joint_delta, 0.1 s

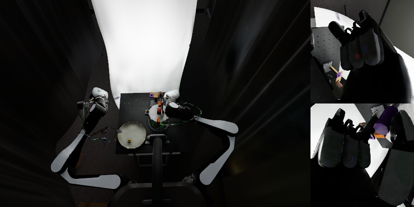R joints 9 -76 50 -54 -81 -6, 440 -103 215, 3 24 -97, -98 19 1, 21, tips 39 95 68, 43 51 75, 23 76 1, 39 72 -12, 53 71 -25. L joints -12 -39 56 52 50 46, 473 365 217, 0 0 -100, 100 0 0, 27, tips 33 -100 76, 36 -50 82, 15 -76 10, 30 -76 -4, 44 -76 -15. Camera -127 35 1157, 54 -3 -84, -4 -100 1

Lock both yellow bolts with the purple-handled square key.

R504497502500498498479t500500500i500500500m500500500r500500500 L502501493500496501506t500500500i500500500m500500500r500500500
